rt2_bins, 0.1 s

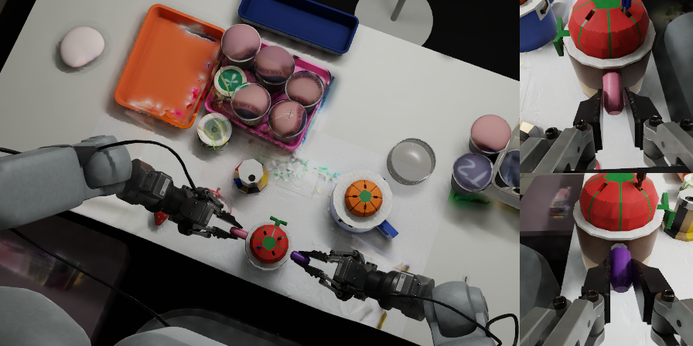R 249 -2 90, 2 88 -48, 100 -2 0, 20. L 252 132 88, -2 -77 -64, -100 2 0, 18. Camera 141 41 1317, 19 7 -98, 36 -93 0

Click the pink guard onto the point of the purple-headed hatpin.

0 128 128 128 128 128 128 157 128 128 128 128 128 128 161
